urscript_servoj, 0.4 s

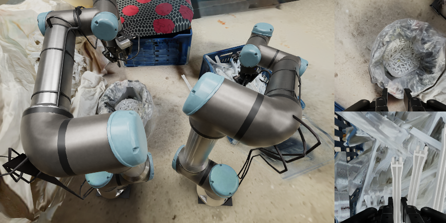R joints 62 -86 104 -103 -97 -231, 472 -378 204, -13 -6 -99, 39 -92 0, 15. L joints -76 -83 -94 -93 90 -28, 459 217 349, 0 1 -100, -67 75 0, 30. Camera -156 -32 953, 52 3 -85, 7 -100 0
servoj([1.0768, -1.4977, 1.8088, -1.7933, -1.6860, -4.0326]) # right
rq_move(211) # right
servoj([-1.3289, -1.4449, -1.6392, -1.6208, 1.5762, -0.4843]) # left
rq_move(168) # left

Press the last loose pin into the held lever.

servoj([1.0759, -1.4913, 1.8224, -1.8088, -1.6859, -4.0335]) # right
rq_move(255) # right
rq_move(167) # left
